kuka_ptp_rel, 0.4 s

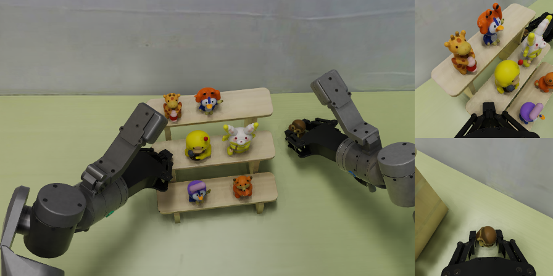R joints 24 18 -32 -63 18 27 15, 579 -110 29, 65 41 -64, 54 -84 0, 30. L joints -5 21 13 -96 -2 39 -34, 499 123 108, 61 -51 -61, -65 -76 -1, 0. Camera 121 75 905, 46 -2 -89, -4 -100 0

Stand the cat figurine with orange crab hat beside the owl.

R: PTP_REL {A1 -0.18, A2 -0.21, A3 0.10, A4 -0.06, A5 -0.12, A6 -0.11, A7 -0.47}
R: GRIP(54.5)
